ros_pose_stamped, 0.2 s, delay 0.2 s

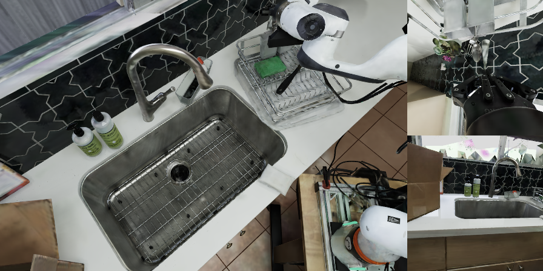R 357 -771 507, 15 -86 -48, 98 18 -3, 4. Camera 549 121 1151, 3 -46 -89, -100 -8 1
pose: {position: {x: 0.3574, y: -0.7712, z: 0.5067}, orientation: {x: 0.545, y: 0.666, z: -0.335, w: 0.383}}
gripper: {position: 0.0043}

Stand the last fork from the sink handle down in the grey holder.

pose: {position: {x: 0.3541, y: -0.7612, z: 0.4622}, orientation: {x: 0.542, y: 0.662, z: -0.340, w: 0.390}}
gripper: {position: 0.0000}
